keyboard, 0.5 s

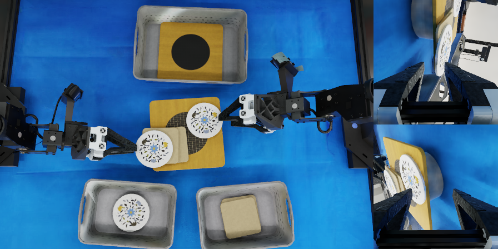R 105 728 171, -81 58 2, 58 81 -3, 55. L -117 716 104, 93 35 -2, 35 -94 0, 26. Camera 786, 1 98 21, 100 -1 0

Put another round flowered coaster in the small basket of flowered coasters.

L> d3 r15 i1 x26
